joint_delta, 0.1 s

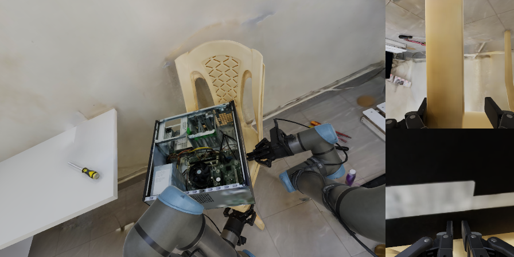R joints -74 -106 -122 5 147 -37, 509 11 529, 17 92 -35, 98 -19 0, 16. L joints -46 -111 -152 -140 -20 35, 412 96 300, 84 -48 -26, 47 88 -10, 77. Camera -2 -10 1349, 66 24 -71, -5 -93 -35

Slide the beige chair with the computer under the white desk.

R514502492526485524499 L538463522415527611499
